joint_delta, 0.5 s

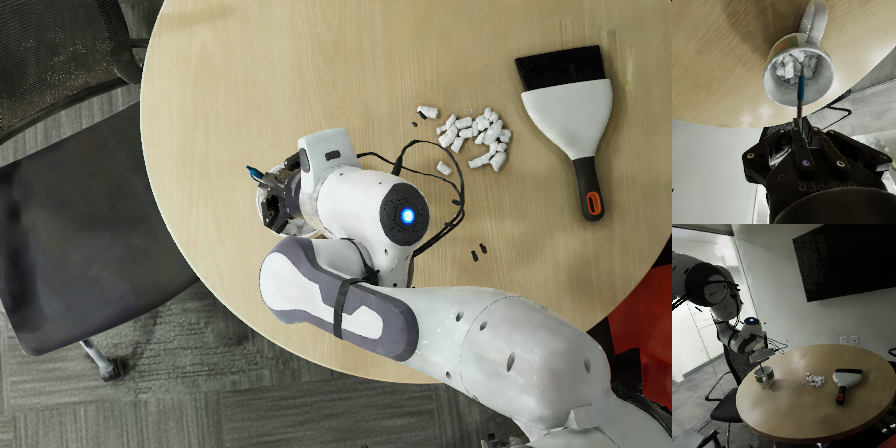R joints -35 40 47 -124 7 176 -63, 641 186 149, 34 47 -81, -81 59 1, 14. Camera 366 109 1402, 16 -1 -99, -12 -99 -1

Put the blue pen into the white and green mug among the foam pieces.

R515559478509491550470486
